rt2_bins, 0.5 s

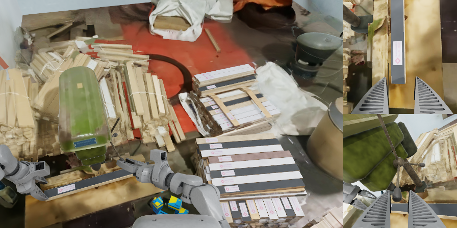R 530 184 450, 53 79 -32, 56 -61 -56, 43. L 467 531 325, 18 -11 -98, -94 -32 -14, 66. Camera -95 23 1355, 71 -3 -70, -1 -100 3

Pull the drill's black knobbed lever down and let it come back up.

0 126 126 129 128 128 128 135 128 128 128 128 128 128 113
